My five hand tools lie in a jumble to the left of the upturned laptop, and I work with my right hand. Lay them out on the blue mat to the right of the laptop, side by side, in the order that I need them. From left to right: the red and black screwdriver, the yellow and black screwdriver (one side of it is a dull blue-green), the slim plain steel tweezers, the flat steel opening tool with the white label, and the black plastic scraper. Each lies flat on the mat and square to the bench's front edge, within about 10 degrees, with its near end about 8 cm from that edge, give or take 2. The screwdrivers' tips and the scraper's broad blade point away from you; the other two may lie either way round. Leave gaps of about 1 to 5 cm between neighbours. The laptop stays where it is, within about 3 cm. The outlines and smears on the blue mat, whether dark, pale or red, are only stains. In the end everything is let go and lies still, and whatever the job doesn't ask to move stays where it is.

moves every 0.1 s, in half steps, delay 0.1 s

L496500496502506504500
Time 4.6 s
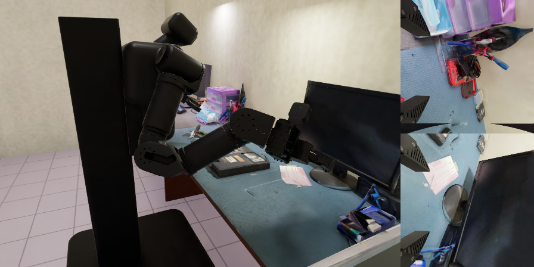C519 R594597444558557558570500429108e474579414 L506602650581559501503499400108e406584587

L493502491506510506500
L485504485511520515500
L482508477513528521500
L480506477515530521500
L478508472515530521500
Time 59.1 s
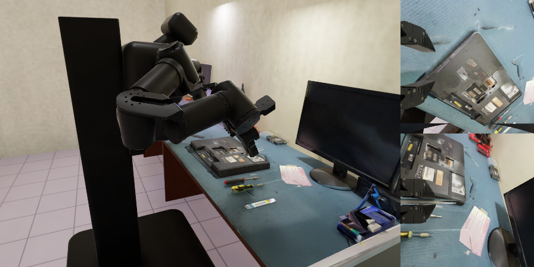C519 R551600473530575559549541423011e468546388 L505604587514588454458463417058e424524637

R497526456478506499490 L481522537522502505500
R497528456478506499490 L481522537522504505500
R500536444472508498490 L477530547528504506500
R495530460478504501490 L479524537522502505500
R494528466480504501490 L478524533520502505500
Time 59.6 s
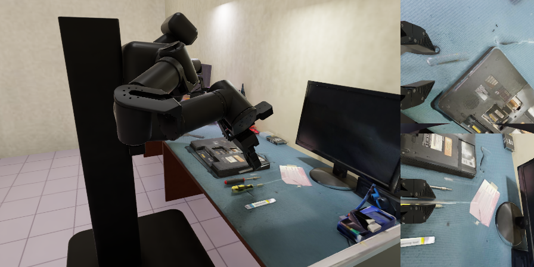C519 R552609458536586536543519412011e467542387 L499611599508597476458481411058e426523638

R497530462478506499490 L478526535522502505500
R494528468480504499490 L476526528518502507500
R494520478486502501490 L481520519512502507500
R495518488492502501490 L485516517512502505500
R497518492e498512504 L487516515510502505500
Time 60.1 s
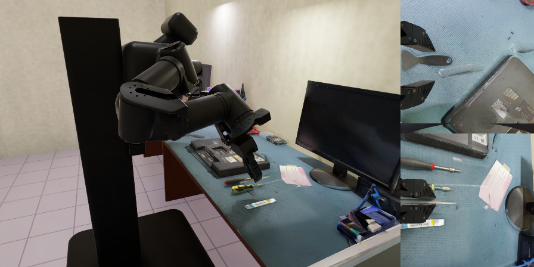C519 R552615450539590520540504408011e468542386 L495616606504600491456494410058e427523638

R496518494496502500490e496514506 L485514511508502505500
R500512496 L489514513508500503500
R498510500 L489510509506500502500
R498508498498500502490 L490510505
R498508496 L492508505504500502500
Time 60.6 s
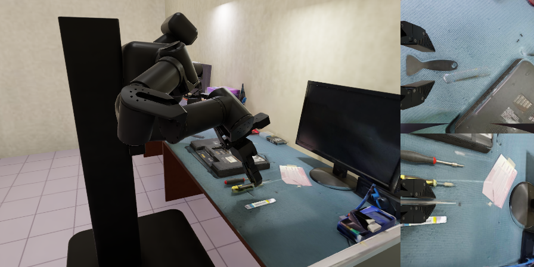C519 R551618448539591517539501408011e468543387 L493619609502600497456498410058e429523638

R500508498498500500490 L491510507506500502500
R500508500 L491508507
R498506504 L492506505502500504500
R500504502 L496504504e506494500
L496504502
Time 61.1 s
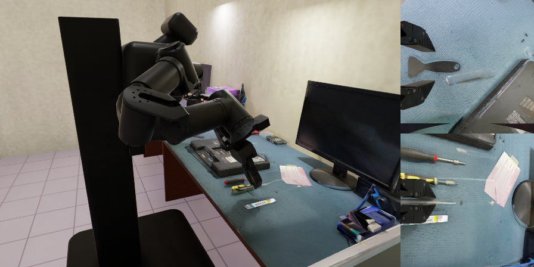C519 R552619448539591516539499408011e469543387 L492620610500600499455500411059e429523638

hold
L504498502
L504498502
hold
hold
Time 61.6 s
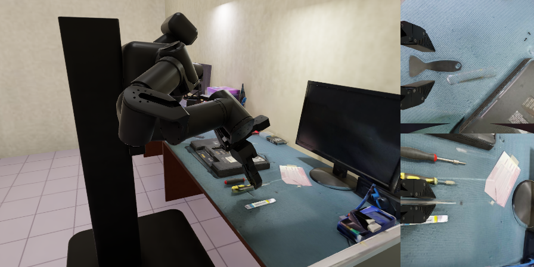C519 R552619448539591516539500408011e469544387 L492620610500600499455499411059e430523638

hold
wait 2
R500516500 L500520500
R500534500 L502540500
R496538502 L494544498
R494534502 L490538497
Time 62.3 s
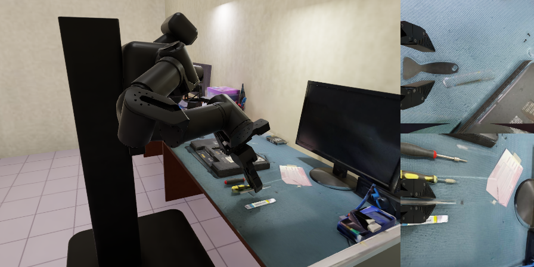C519 R552624448539591516539499408011e468545387 L493626610501600500455500410059e431523638

R496520502 L492526499
R496510502 L492518499
L496512498
L494510498
R500500500500500500514 L494508498500500502460
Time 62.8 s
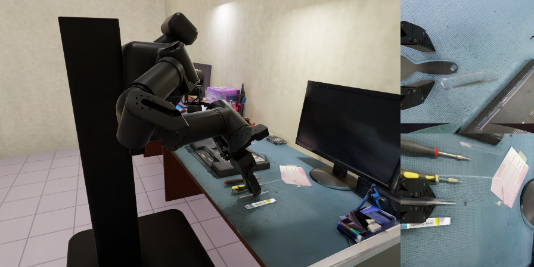C519 R551627448539591516539500408011e468546388 L493629610501600500455500410059e432524639

R500500500500500500513 L494506500500500500460
R500500500500500500511 L494504498500500500460
R500500500500500500505 L496504500500500502460
L496504500500500502460
L496504500500500502460
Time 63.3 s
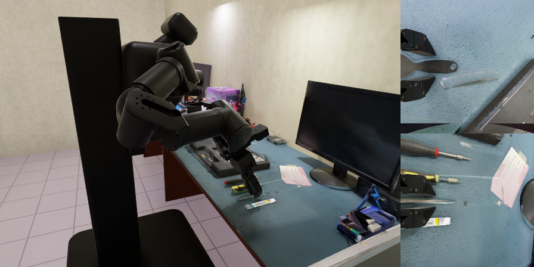C519 R551627448539591516539500408023e468545388 L493629610501600499456500410043e432524639

L494504500
L496504500
R500488500 L496490500
R500474500 L496478500500502500490
R502454506504500500500 L507458492501508492490
R501442510506500502500 L521446485499512484490
R505446520512502505500 L530446474497520478490
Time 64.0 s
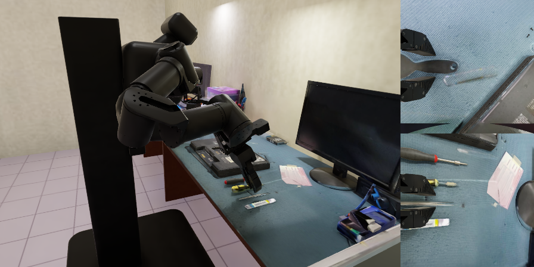C519 R551619450537591519538504408023e469544387 L493623608505600499452501412043e427524638

R506454534518502507500 L536452468498524472490
R505460538519502509500 L535456458496526470490
R507462541521502509500 L535458456496526470490
R507464543521502511534 L535460454496528470490
R505466544521502511534 L533464454494528470490
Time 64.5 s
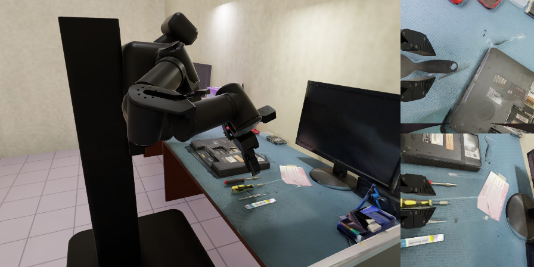C519 R550609461528589536535526410031e474542385 L504612600531595493435516426043e413529633

R505466542521502509525 L529468452494526472490
R503466544521502509509 L527470454496526474490
R503466546521502511500 L529470456496526474490
R503466546523502512500 L529470458496526474490
R503468546523502512500 L529472458496526474490
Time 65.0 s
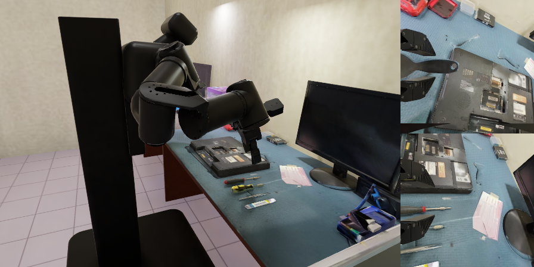C519 R551600473520582554529547417056e481541384 L513602589552583479425533443043e402532628

R501470546523502512500 L529474458494524474490e483510489
R499468548523502512500 L531474460494524474490e492510493
R499468548521502511500 L535470460496526472490
R499470548521500511500 L537470462498526470490
R499470548523500514500 L537470462496524472490
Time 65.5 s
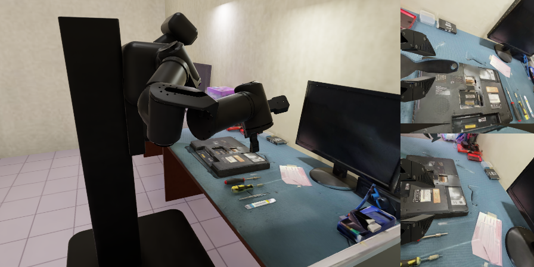C519 R551593484514572568522565427056e485541384 L521595578564567464424550458043e401533627

R499470548523502514500 L537472462496524472490
R499470548523502512500 L537470462498526472490
R497468548523502512500 L535472462498526472490
R499468548521502513500 L536470464498526472490
R497468550521502513500 L536472464498526472490
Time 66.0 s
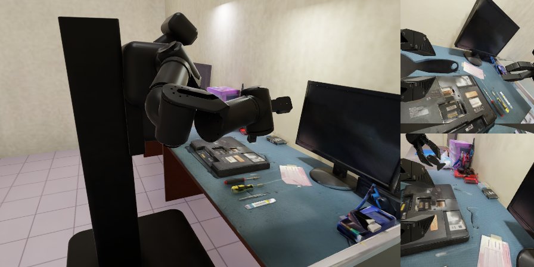C519 R551583498508555583511582444056e491542384 L531585566569545444433570474043e414530633

R497470550523500512500 L538470465498526472490
R497470548523500512500 L537472462498526472490
R499470548521502511500 L536472464498526472490
R497468548523502512500 L535476462498526472490
R493468550523500514500 L537474462498526472490
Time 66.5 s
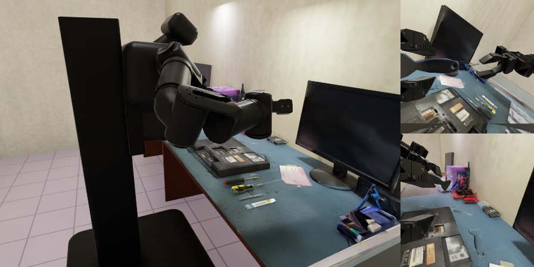C519 R551575511505537593501593463056e497543385 L541576556563524426451586486043e437525638

R495470550523500514500 L537472462498526472490
R497470548523500512500 L539472463498526472490
R495470548521502513500 L537472462498526472490
R495470548521502513500 L537470462498524472490
R491470545521500511500 L536472464498522474490
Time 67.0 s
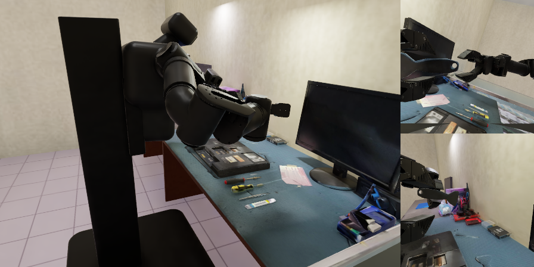C519 R551566523504517599489598484056e504543387 L549567545548507412473596493043e460522636

R493474542519498509500 L534474466498522476490
R494482528512498507500 L523484480497514484490
R497494514 L515492491499506492490
R498496506 L504500496
R496496504 L502500496
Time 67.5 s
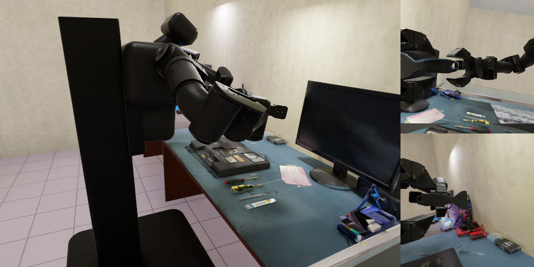C519 R551562529504508600484598493056e510542388 L554563541538500408484599494043e473522632

R496498502
R496500502
R496500502
R496498502
hold
hold
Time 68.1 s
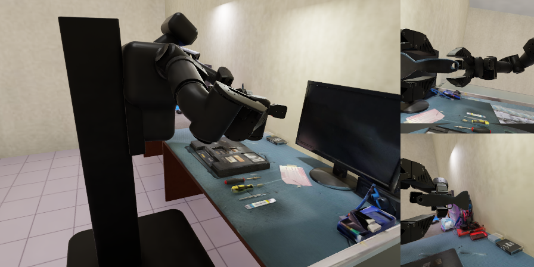C519 R550562529503508600484598493056e512541389 L554564540538500407484599493043e473523632

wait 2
R493500518502498500500
R488500535
R479500545500494500500
R477496547500494500500
R486496531
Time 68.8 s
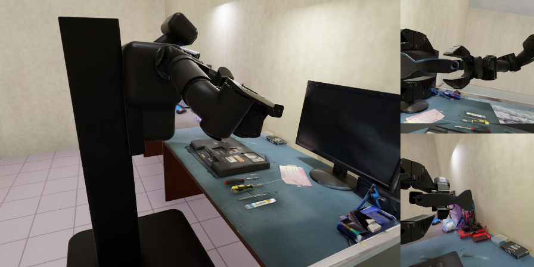C519 R547563537501508600484598492056e517541391 L554564540538500407484599493043e473523632

R491492517
R498498506502500500460
R498500502502500500460
R500500500500500500460
R500500500500500500467
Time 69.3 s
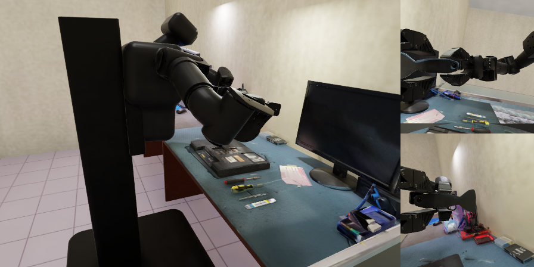C519 R546562539501507600484598493034e518545393 L554563540538500408485599493043e473523632

R500500500500500500467
R500500500500500500467
L500500500500500502520
L500500502500500502520
R505502486 L493500516500500500518
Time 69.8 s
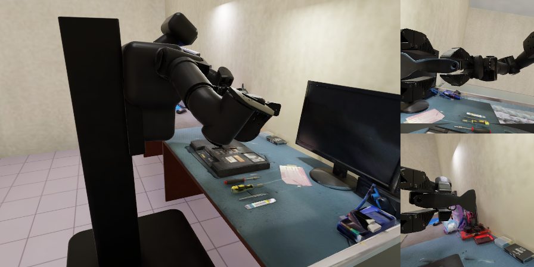C519 R546562539501507600484598493034e517543392 L554564540538500407484598493054e472522632

R508506470496500498490 L488500531502500500508
R509522451486500493490 L483502543506498502500
R504532436479498491490 L483502545508498503500
R500534436478498493490 L481500541508500503500
R511530433480502493490 L483500537508500503500
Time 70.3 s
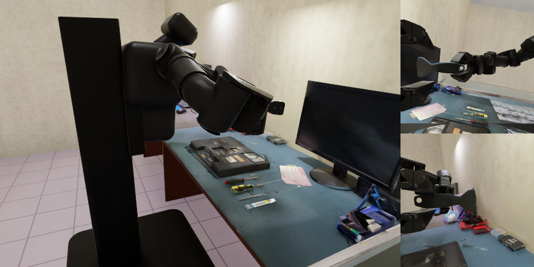C519 R547565529499517599489598483034e514536388 L550565548538504408482598497061e468522634

R511530433479502489490 L485500537510500503500
R511530431479502489490 L483502537510500503500
R509518457486502493490 L492498526506498500500
R509520457486502493490 L490500525506498502519
R504528442481500489490 L486502531508500503519
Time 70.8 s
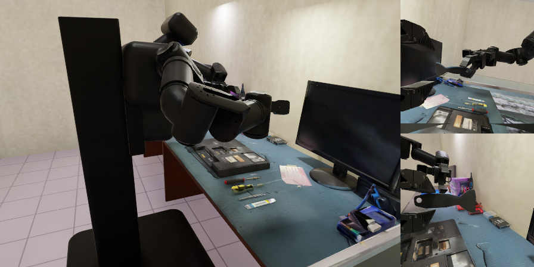C519 R548573513501534594498594466034e498542385 L545567556538513408479598505065e462520636

R509532430477502488490 L483500537510500503514
R507520454486502493490 L490500525508500501505
R507520454486500493490 L492496526506498500500
R504528442481500491490 L486500531508500503500
R509530430477500488490 L483500537508500505500
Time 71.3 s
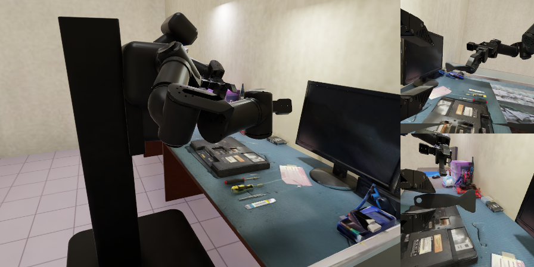C519 R548580499504549587506587450034e490542384 L541568564537520409476596512079e458518637

R505518456484500493490 L492498526506500502500
R507520454485502491490 L492498526506498500500
R502528440481500489490 L486500531508498503500
R503530432479500489490 L481502537510500503500
R505518456486502493490 L490496523
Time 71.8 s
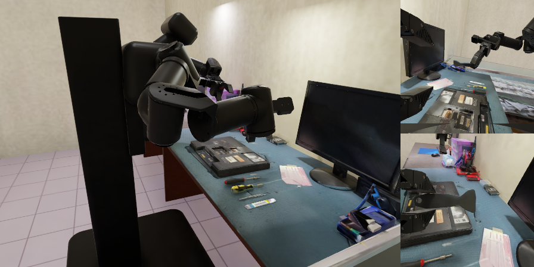C519 R549586485509563577514576437034e483541384 L537570571536528411473595519079e455517638

R505518456484502493490 L492498526506498500500
R504528440479500491490 L486502531508500503500
R505530432477498488490 L483500537510500505500
R503518454486500493490 L490498525506498502500
R503518454486502493490 L490496525506498500500
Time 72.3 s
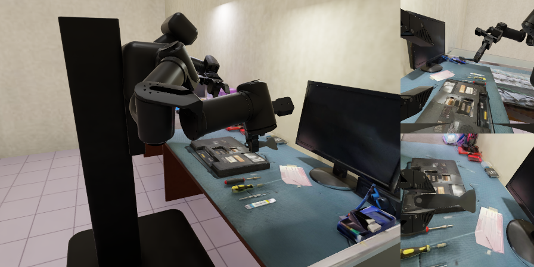C519 R550592472514573567520564426034e478541384 L534571578536534413471592525079e452516638

R504528440481500491490 L486500531508500503500
R505530432477500488490 L485500537510500503500
R503518456486500493490 L490500525506498500500
R501518458486500493490 L490498523506498500500
R504526442481500491490 L486502527508500503500
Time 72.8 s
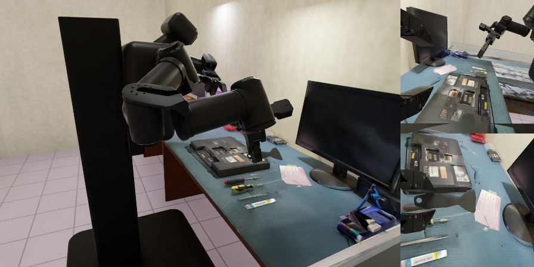C519 R550598458519582555525550417034e472542385 L530572584535541416468590531079e449515638

R504526434477500488490e472500506 L486498531508500503500
R503514460487500491490e480492503 L493498522
R499518460486500493490 L497496512
R500528442481498491490 L497496508
R502528436477498488490 L497496508502500500500
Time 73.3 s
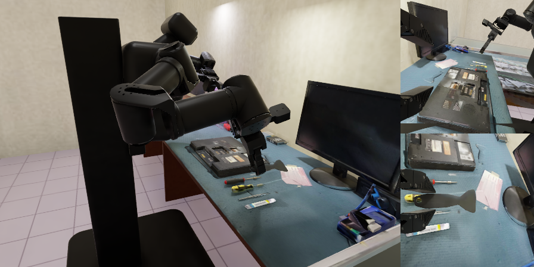C519 R551605444526588540529532410034e466542387 L528573589534545417467588534079e448514638

R505514462487500491490e476490504 L500496506e502488498
R502516464489500491490e474482502 L502494502
R498530440479500491490 L502496502
R496530440479500491490 L502496500
R498518466486500495490 L502496500
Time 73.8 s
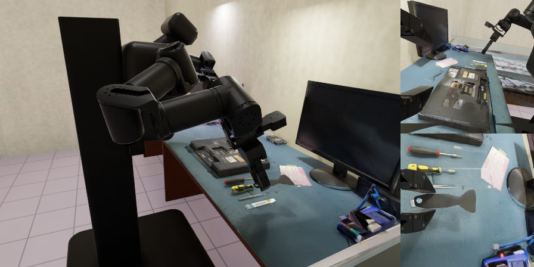C519 R552611429535591524531513406034e459542389 L528573590534546418466587535079e448513638

R498518476490500495490e482474499 L502494500
R500522474490498495490e478468499 L502496500
R490526473490498499490
R495520482494500498490
R495514488496500498490
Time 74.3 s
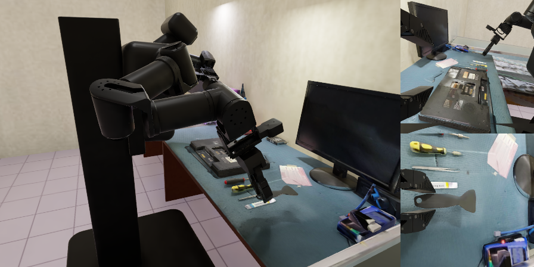C519 R553616423539591517532504405034e455540390 L528572590534546418467588535079e448513638

R495512490496500498490
R497510492496500498490
R496508496
R498508498
R498510496498500500490
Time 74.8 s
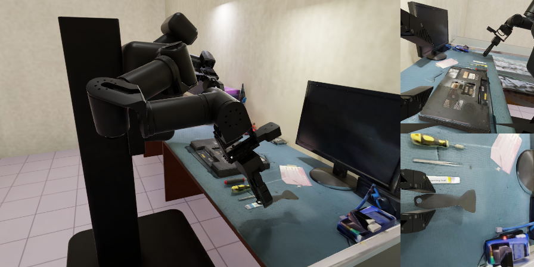C519 R552617421540590515532501405034e452540391 L528572590534546418467588535079e448513638

R498514496 Le504488498
R496512498 Le504488498
R498508500
R498504500
hold
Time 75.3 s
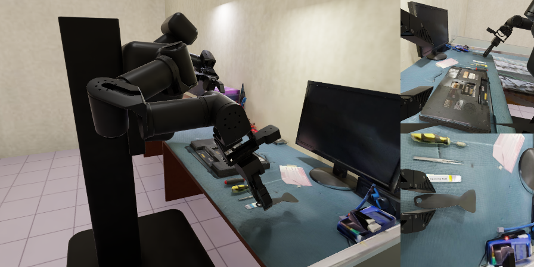C519 R552619420540591514532500405034e452540392 L528572590534546418467588535079e448512638

hold
hold
hold
hold
hold
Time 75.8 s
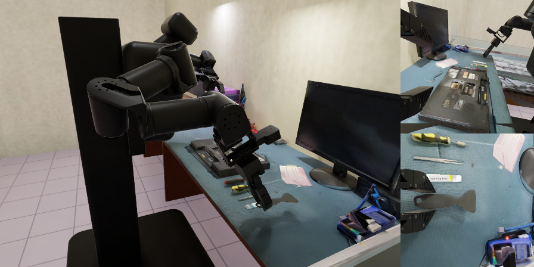C519 R552620420540591514532500405034e452540392 L528572590534546418467588535079e449512638

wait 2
R500512500
R498524500
R496526500
R496518500
R496514500
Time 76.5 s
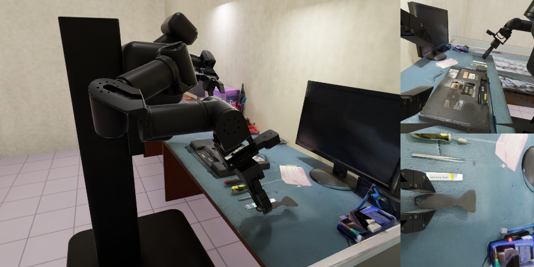C519 R552623420540590514532500405034e452540392 L528572590534546418467588535079e449512638

R498514500
R498514500
R498512500
R498510500
R498510500
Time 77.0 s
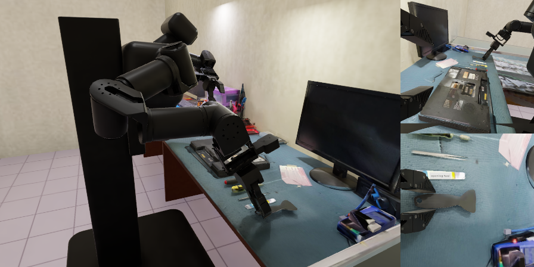C519 R552627420540591514532500405034e452541392 L528572590534546418467588535079e449512638

R498508500
R498504500
hold
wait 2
R500500500500500500514
R500500500500500500513
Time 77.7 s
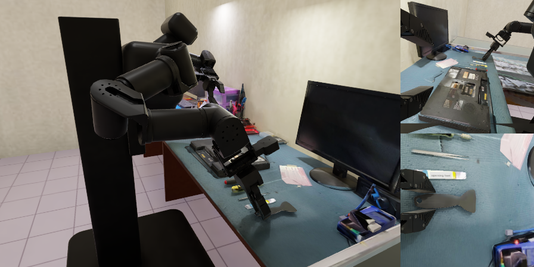C519 R552628420540591514532500405034e452541392 L528572590534546418467588535079e449512638

R500500500500500502512
R500500500500500500505
hold
hold
hold
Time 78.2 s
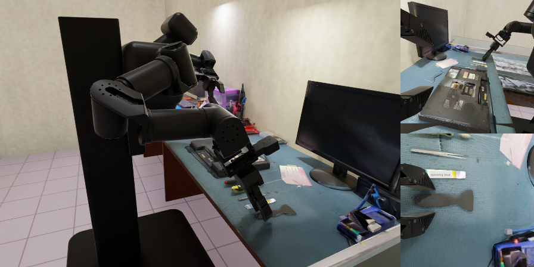C519 R552628420540590514532500405046e452541392 L528572590534546418467588535079e449512638

hold
R500488502
R500474500
R506442496
R510420497
R520414497496500498534
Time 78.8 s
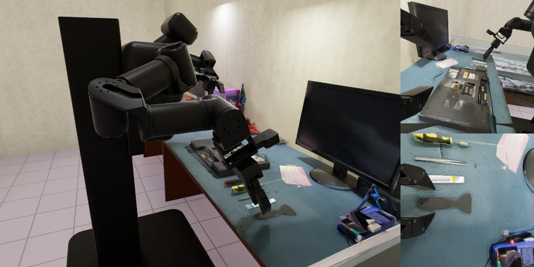C519 R551620421538591515532502405046e452540391 L528572590534546418467588535079e449512638

R524420500496500498534
R520448499498500496526
R515476493498500496510e505474490
R504494496e498476494
R498500496
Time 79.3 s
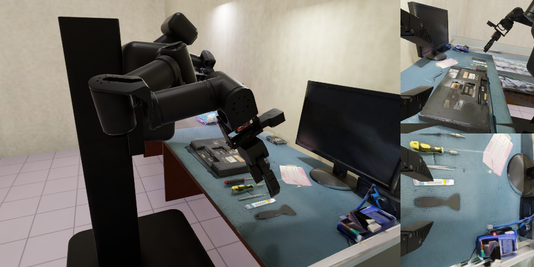C519 R554607421540591513532500405079e456537389 L528572590534546418467588535079e449512638

hold
hold
hold
hold
hold
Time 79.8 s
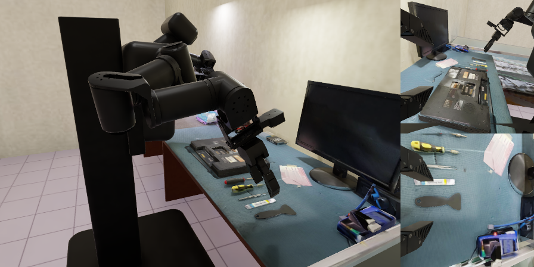C519 R554608421540591513532500405079e456536388 L528572590534546418467588535079e449512638

hold
hold
hold
hold
hold
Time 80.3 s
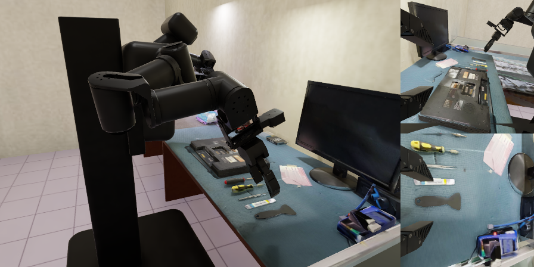C519 R554607421540591513532500405079e456536388 L528572590534546418467588535079e449512638

hold
hold
hold
hold
hold
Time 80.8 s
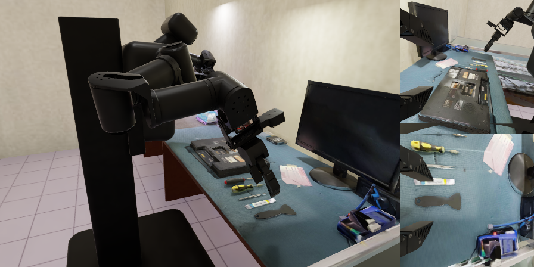C519 R554607421540591513532500405079e456536388 L528572590534546418467588535079e449512638

done
